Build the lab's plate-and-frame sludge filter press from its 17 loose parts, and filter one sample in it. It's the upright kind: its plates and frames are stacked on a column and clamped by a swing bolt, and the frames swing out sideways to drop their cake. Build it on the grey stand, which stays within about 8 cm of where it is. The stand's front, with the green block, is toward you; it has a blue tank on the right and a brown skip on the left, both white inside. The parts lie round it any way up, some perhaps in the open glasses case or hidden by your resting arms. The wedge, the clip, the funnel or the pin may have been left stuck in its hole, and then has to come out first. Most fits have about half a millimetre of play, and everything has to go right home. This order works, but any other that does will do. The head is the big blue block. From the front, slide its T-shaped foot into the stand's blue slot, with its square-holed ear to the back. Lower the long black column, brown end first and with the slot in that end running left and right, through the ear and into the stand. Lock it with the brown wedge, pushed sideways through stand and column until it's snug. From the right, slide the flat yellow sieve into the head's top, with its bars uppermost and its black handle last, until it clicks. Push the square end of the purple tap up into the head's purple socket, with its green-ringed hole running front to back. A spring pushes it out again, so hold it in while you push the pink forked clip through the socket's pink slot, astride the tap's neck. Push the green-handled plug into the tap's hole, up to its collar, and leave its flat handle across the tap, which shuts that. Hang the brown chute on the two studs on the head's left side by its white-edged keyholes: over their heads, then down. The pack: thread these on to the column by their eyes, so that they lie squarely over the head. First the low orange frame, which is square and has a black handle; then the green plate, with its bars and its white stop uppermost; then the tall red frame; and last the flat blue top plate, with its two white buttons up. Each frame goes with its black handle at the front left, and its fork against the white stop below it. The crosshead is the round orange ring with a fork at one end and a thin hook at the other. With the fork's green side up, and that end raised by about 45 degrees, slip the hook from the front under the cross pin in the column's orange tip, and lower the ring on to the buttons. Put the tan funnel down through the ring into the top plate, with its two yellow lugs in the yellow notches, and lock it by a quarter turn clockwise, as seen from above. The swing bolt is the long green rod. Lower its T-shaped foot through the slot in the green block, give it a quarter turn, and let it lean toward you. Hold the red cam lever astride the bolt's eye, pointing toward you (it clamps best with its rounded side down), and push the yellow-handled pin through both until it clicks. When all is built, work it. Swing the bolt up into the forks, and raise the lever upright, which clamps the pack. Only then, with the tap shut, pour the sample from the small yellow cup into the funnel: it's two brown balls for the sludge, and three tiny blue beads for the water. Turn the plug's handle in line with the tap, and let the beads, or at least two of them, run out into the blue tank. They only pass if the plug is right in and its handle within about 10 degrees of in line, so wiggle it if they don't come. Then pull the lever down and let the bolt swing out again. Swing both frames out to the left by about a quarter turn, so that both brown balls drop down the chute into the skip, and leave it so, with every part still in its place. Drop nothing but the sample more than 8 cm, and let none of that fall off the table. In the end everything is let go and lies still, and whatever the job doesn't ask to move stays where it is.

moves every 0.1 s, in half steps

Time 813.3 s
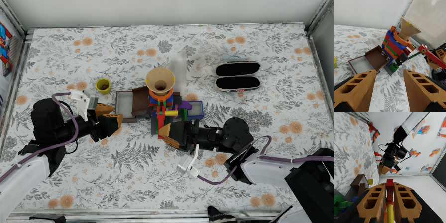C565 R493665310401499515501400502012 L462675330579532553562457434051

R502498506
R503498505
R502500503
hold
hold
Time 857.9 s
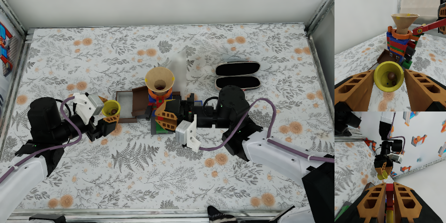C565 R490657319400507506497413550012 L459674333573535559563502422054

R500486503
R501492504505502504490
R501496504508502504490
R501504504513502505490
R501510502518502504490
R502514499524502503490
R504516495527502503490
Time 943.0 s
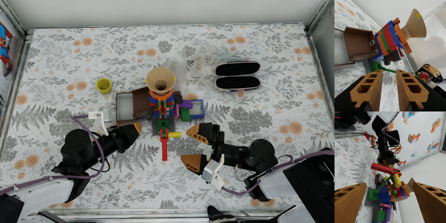C565 R509673305403498523513412546092 L478681323575521563549418469022

R517502544444516511500 L503484510487456458500
R517504547444518511500 L498482511488456459500
R515502548444518511500 L495484511488456459500
R513496550445518510500 L493480510489458461500
R514492551447518511500 L493482510489460464500
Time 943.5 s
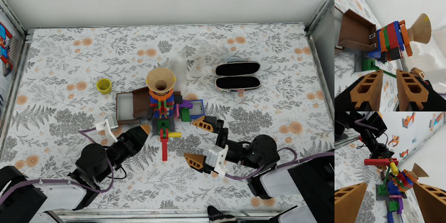C565 R513675310405502530522434572092 L484682321567516573536407487022

R516494553447518511500 L490484510489460464500
R516500550444518511500 L490488507487462465500
R516502550443518509500 L493490507487462465500
R516498550445518510500 L493488507487462465500
R516496550445518510500 L496486508489462464500
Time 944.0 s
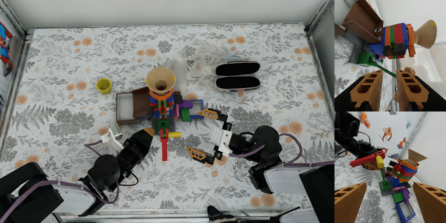C565 R516676316407507536531462587092 L488684318558515580522402503022

R517498547445516510500 L498482511490460463500
R515500546447516508500 L492478516495466469500
R517498544447516508500 L484476519499472478500
R516498543447516508500 L478478521502478486500
R517496542445516510500 L483478517505484489500
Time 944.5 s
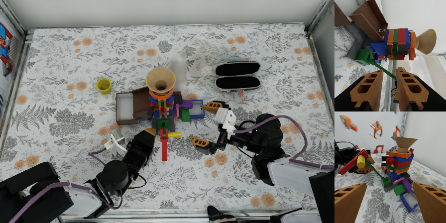C565 R519677323410515541541494591092 L489684318550514585511401510022

R517496542445516510500 L486480515506486491500
R517496542445514510500 L488480514506488491500
R515494538449512507500 L490484510505490494500
R512492531456510507500 L493490507503494498500
R508494521460508506500 L495496503
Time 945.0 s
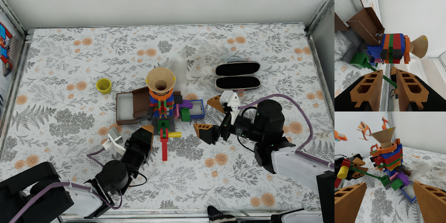C565 R523678330413524544549524584092 L487681320546510588506401508022

R504494512473504504500
R504490512476502505500
R504484517479502505500
R505482521477504506500
R503484518477502506500
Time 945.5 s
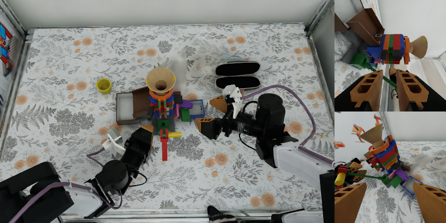C565 R525679332414528543552537577092 L487681320546510588506401508022

R499488513483500504500
R497490507490498503500
R496490505494496502500
R496488505
R495486506
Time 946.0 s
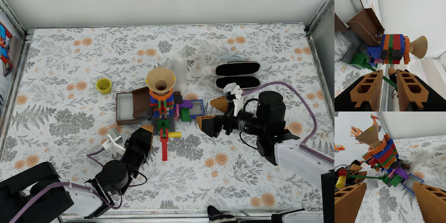C565 R525679333415530542552544573092 L487681320546510588506401508022

R495486506
R496488505
R498496501
hold
hold
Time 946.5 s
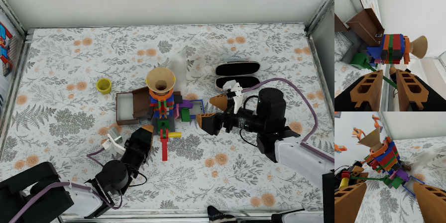C565 R525677333414530541550545574092 L487681320546510588507401508022

hold
hold
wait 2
L507500510499500498500
L514500520498498497500
L519500526
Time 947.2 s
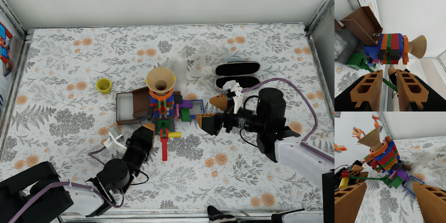C565 R525678333414530541550545574092 L488679322546508589505400506022

L519508526495500496500
L513524525493500500500
L511532522492500503500
L512532521492502503500
L514528520494502502500
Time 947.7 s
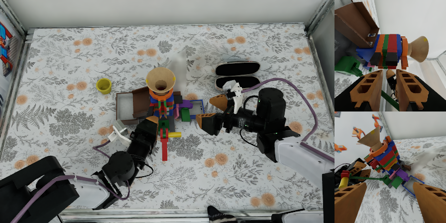C565 R525678333414530541550545574092 L491679326544507589504400506022

L506524515493504500500
L499524508493504500500
L489524505494504502500
L488524504494502502500
L484524502494504502500
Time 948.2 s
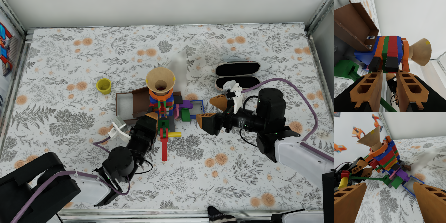C565 R525678333414530541550545574092 L490679329545507589504400506022

L478524501494502502500
L471524504494502502500
L466522504
L465516506
L465512506
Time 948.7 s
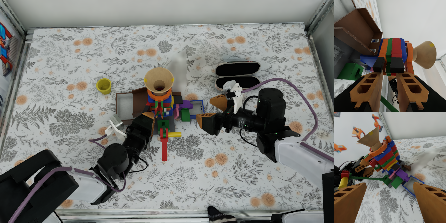C565 R525678334414530541550545574092 L488681330547510588505400508022

L461508508
L460506509
L469504505
L470504507
L470504507
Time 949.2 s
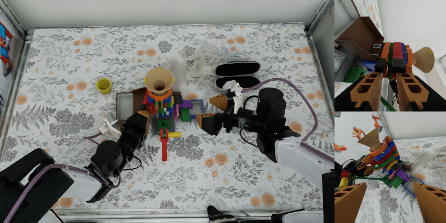C565 R525678334414530541550545574092 L484682331548511587505401509022

L470504509
L467504512500494497500
L463502514500492497500
L462502515500492497500
L466502514499492498500
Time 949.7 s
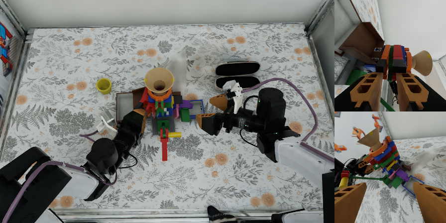C565 R525678334414530541550545574092 L480682333548511587505401509022

L474502509502494499500
L486502500
L489502498
L487502499
L487502499
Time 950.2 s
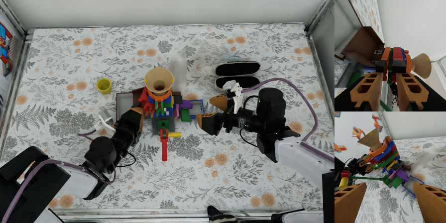C565 R525678334414530541550545574092 L479682334547510587505401509022

L489502498
L492502499
L496502501
hold
hold
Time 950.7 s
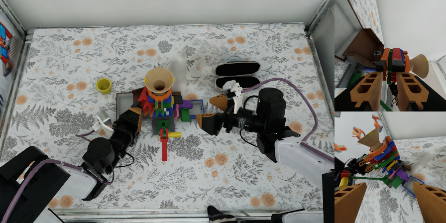C565 R525678334414530541550545574092 L478681334547509588504400508022

L498504501
L498506501
L498506501
L498504501
L500504500
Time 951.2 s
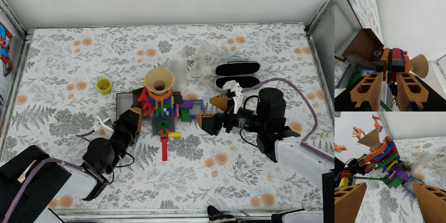C565 R525678334414530541550545574092 L478681334547509588504400508022

L500504500
L500504500
L489506505498498501500
L477508512
L471508518
L474506519
L481502518
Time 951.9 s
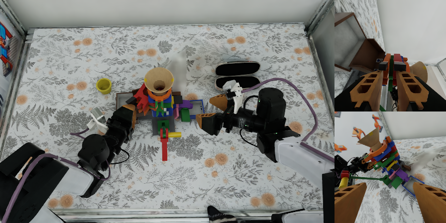C565 R525678334414530541550545574092 L472682337543510590504400509022

L485500520
L486500525
L488498528
L492492533
L497488537502506499500
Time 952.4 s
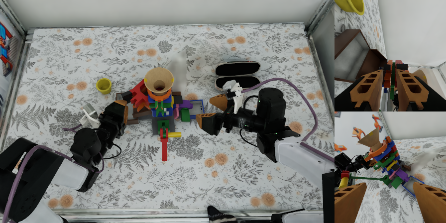C565 R525678334414530541550545574092 L466684342542511590504401510022

L501488539502506499500
L505488538502510499500
L509488540502510499500
L510488542503512498500
L513488542503512498500
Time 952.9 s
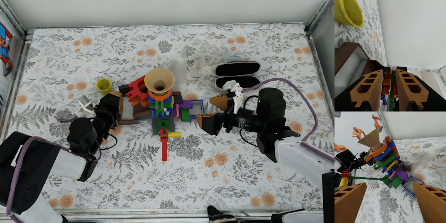C565 R525678334414530541550545574092 L462684349540511591503401511022

L515488541503512500500
L520488538502512499500
L521488536502512499500
L524488537502512499500
L524488537502512499500
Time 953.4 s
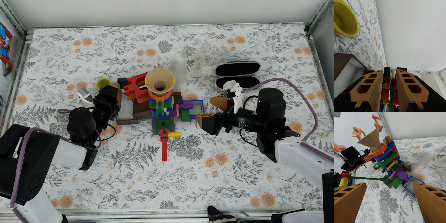C565 R525678334414530541550545574092 L460684357540511591503401511022

L525488524502512499500
L526488523502512499500
L527488520502512499500
L525488521503512500500
L527488520503512500500
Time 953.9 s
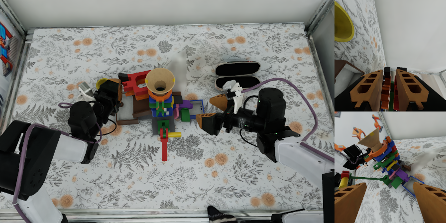C565 R525678334414530541550545574092 L460684361540511591503401511022

L527488520503512498500
L526488519503512498500
L526488519502512499500
L524488517502512499500
L525488514502512499500
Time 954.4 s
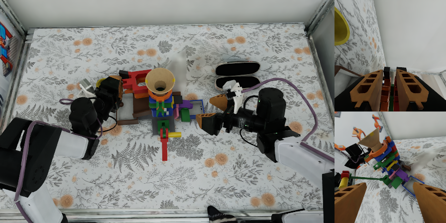C565 R525678334414530541550545574092 L461684364541511591503401511022

L524488510502510499500
L525492507502510499500
L523492505502510499500
L523492505502510499500
L523492505502510499500
L521494502500510500500
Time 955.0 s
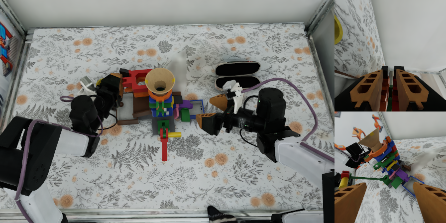C565 R525678334414530541550545574092 L462682365542510590503400509022

L514498500500508500500
L509502499
L506502498
L506502498
L506502498
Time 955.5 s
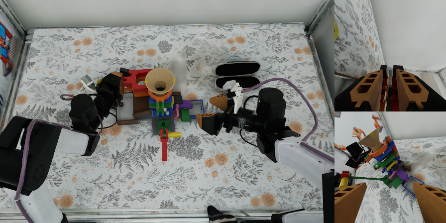C565 R525678334414530541550545574092 L462682365543510590503400509022

L506502498
L506502498
L506502498
L505502497
L505502497
L505502497
L505502497
L497502490
L489502481
L477498465
L467494450
L453480438
L443452440508494497500
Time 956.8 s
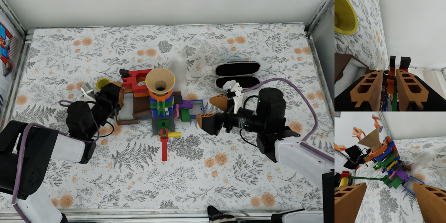C565 R525678334414530541550545574092 L461686357549515586505401514022

L454448442509494509500
L471454442507496520500
L493472439502500533500
L502492437494502543500
L510510434489502550500
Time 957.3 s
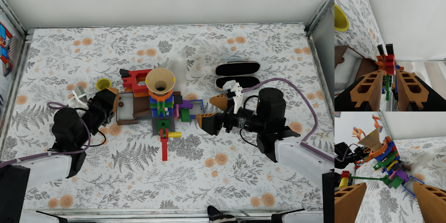C565 R525678334414530541550545574092 L462675346553517583519402507022

L505522435487500554500
L499532437485496555500
L493534439485494558500
L480532462487488544500
L475522471490486541500
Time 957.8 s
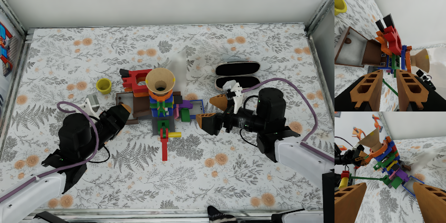C565 R525678334414530541550545574092 L470678332556537574546412509022

L473510480495484538500
L479494478500486537500
L476486490504486527500
L470488497505484524500
L470492499503482522500
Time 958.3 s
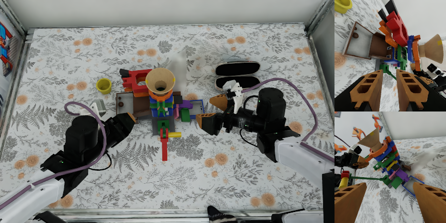C565 R525678334414530541550545574092 L471680327552548571560420510022

L474486499505484521500
L476476500508484519500
L472474503508482519500
L474476501508482519500
L472478503509482516500
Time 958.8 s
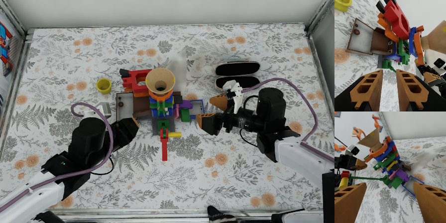C565 R525678334414530541550545574092 L474681323549555568569428509022

L469478508508482511500
L466478514509480509500
L468476518511480505500
L470474519512480503500
L471474518512482503500
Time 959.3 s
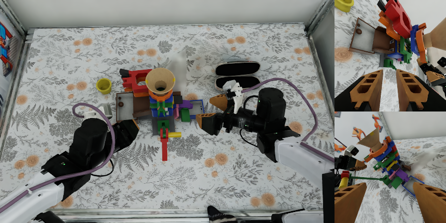C565 R525678334414530541550545574092 L473681322547557567571430509022

L471474518512482503500
L474478516510484503500
L478486513507486503500
L483492510504488502500
L489496508501492502500
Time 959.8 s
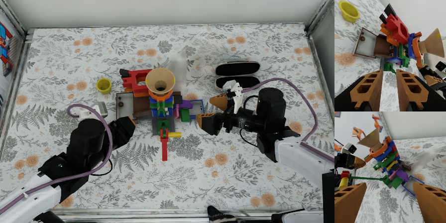C565 R525678334414530541550545574092 L470678324542554573571431510022

L493498505
hold
hold
hold
hold
R493518522501488492460
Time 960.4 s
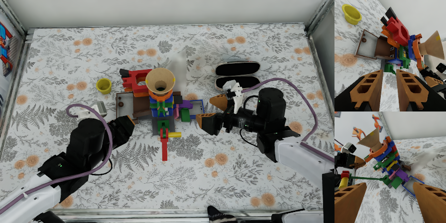C565 R524678334414530541550544574083 L470678324541554574572431511022

R486534542503476480460
R482550557503466473460
R481562546500458468460
R483572532494454467460
R483578522491452467475
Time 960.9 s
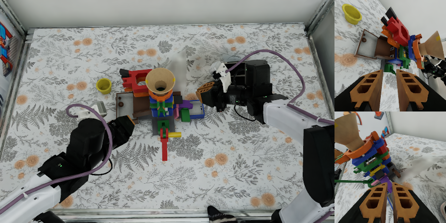C565 R521684352414542529544530585004 L470678324541554574571431512022

R485578510488454469493
R487574502486456470500
R487570495486458473500
R487566492484460474500
R490564490483464473500
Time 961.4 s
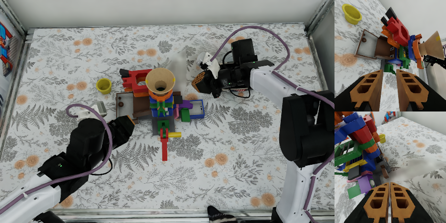C565 R519694364418556513529521594000 L470678324541554574571431512022

R492560481481468474500
R490552473481472477500
R485548459478478483500
R481544452479482488500
R478540452479486491500
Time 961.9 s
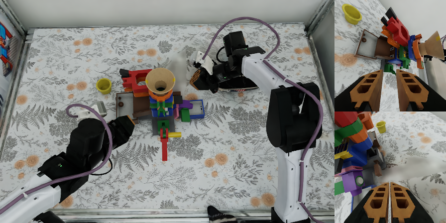C565 R518699367423564504520518596000 L470678324541554574571431512022

R481532457481490494500
R480528462482492496500
R480528462482494496500
R478530462483494497500
R476530463483494497500
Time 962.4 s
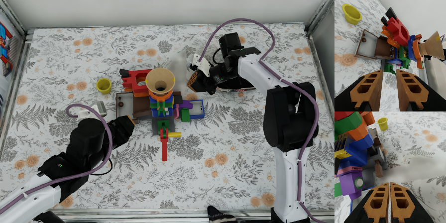C565 R516701366424565502518518597000 L470678324541554574571431512022

R480530465482496498500
R486530466482496498500
R490528468483498497500
R490526468483498497500
R490524468483498497500
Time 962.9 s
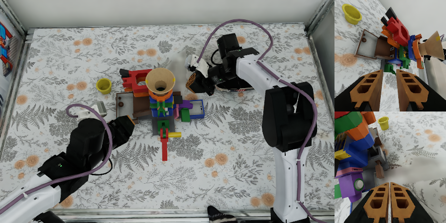C565 R515701365424565501518519597000 L470678324541554574571431512022

R490526468483496497500
R491524470483496497500
R494522475486498498500
R500512480489500498500
R503502488493500500500
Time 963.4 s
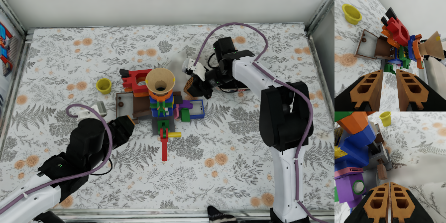C565 R514705363425566497516523596000 L470678324541554574571431512022

R503500490
R501496494
R502496499
R500496500
R500496500
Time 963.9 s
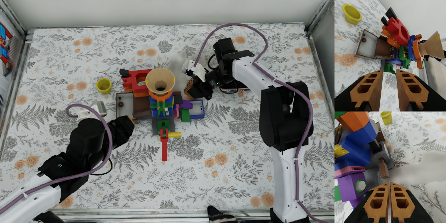C565 R514705362425566495517526595000 L470678324541554574571431512022

R501496502
R500496500
R501496502
R498496501
R500494503
R498494501
R496494498
R494492492501500504500
R490492493
R487486499
R483480507508500504500
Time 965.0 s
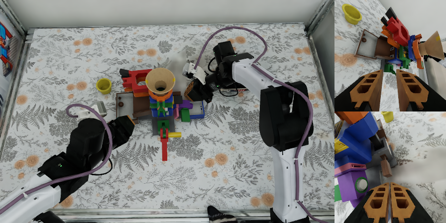C565 R514707360424565493517529594000 L470678324541554574571431512022

R482480506507500503500
R480480507507500503500
R479480505508498501500
R479480505508498501500
R479480508508498501500
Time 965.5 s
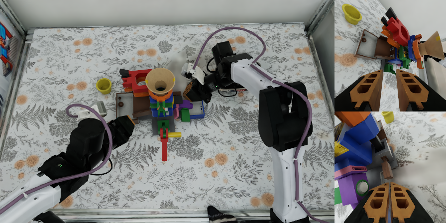C565 R513707359424565493517530594000 L470678324541554574571431512022

R479480508508500501500
R479480508510500503500
R480480510511500502500
R480482510510500500500
R480482507510498500500
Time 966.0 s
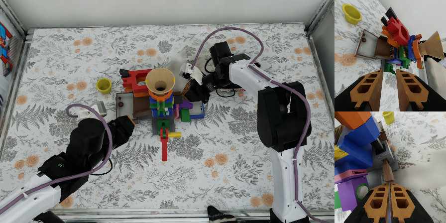C565 R511707359424564493517530594000 L470678324541554574571431512022

R481480508510498500500
R481480508510498500500
R483480510510498500500
R483480510510498500500
R483480510510498500500
R483480510511498502500
R484480509510498500500
R485482510510498500500
R485482510510498500500
R487482509511498502500
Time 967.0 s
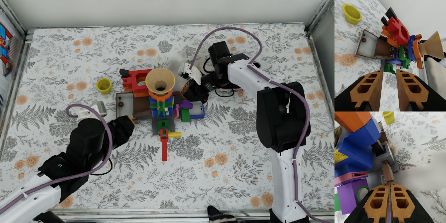C565 R510706359425565493517530594000 L470678324541554574571431512022

R489484508508500501500
R491484509508500504500
R493484507506500505500
R493484507507498507500
R492484506507498507500
R492486506507498507500
R493486507506498505500
R493486507506498505500
R493486507506498505500
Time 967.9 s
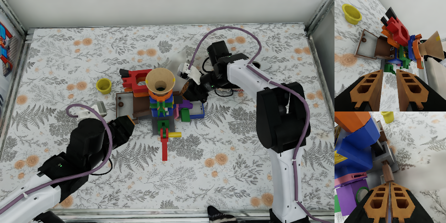C565 R510706359426567494518529594000 L470678324541554574571431512022

R493486507505498507500
R493488505505498507500
R495488503503498505500
R497490502
R497494495
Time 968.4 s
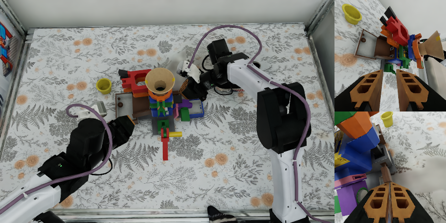C565 R509705361425566497517524595000 L470678324541554574571431512022

R499498491
R500500490494500502500
R500500490494500502500
R500500490494500502500
R500502490494500502500
R500500490494500502500
R500500490
R500500490
R500502490
R509498496 L480480492500500500537
R519494499 L460460485500500500537
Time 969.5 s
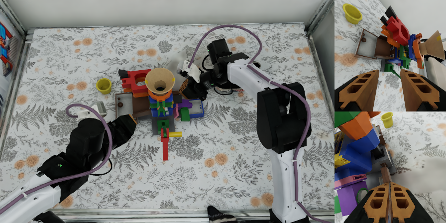C565 R509704361424565497517525595000 L468677324540555574571431512049

R532480504 L444440476502500499520
R546468509 L440428471
R560456516 L463458472500506503500
R583460520497504485500 L484492477493508505500
R601474497491512467540 L499516481492510506500
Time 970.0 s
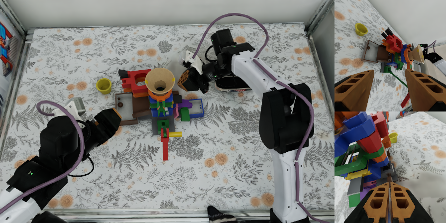C565 R509691363418557495509522597007 L460666322540551576570429512059

R616486476486520453540 L501516484493508505500
R608502465484520450540 L500508490497506502500
R610512458483522441521 L500504493
R613530459479524436514 L499502496
R617546458475526434500
